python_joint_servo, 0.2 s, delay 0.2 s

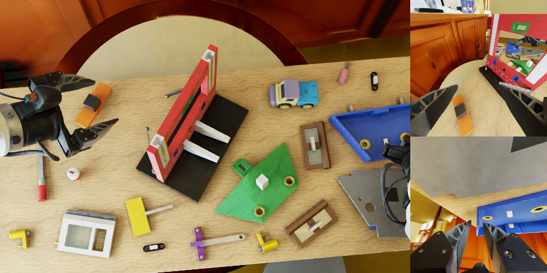R joints -84 -34 28 -77 -93 18 31, 353 -423 99, 64 -30 -71, 43 90 0, 23. L joints 47 -46 -5 -54 -50 -20 -38, 454 158 190, 34 -78 -53, -92 -40 0, 79. Camera 110 14 1064, 29 -4 -96, -12 -99 0
right.servo_j([-1.462, -0.601, 0.488, -1.339, -1.626, 0.311, 0.539])
right.gripper.move(0.023)
left.servo_j([0.812, -0.795, -0.082, -0.944, -0.866, -0.353, -0.667])
left.gripper.move(0.079)

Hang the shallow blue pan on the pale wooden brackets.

right.servo_j([-1.451, -0.616, 0.490, -1.314, -1.626, 0.303, 0.530])
right.gripper.move(0.000)
left.gripper.move(0.080)
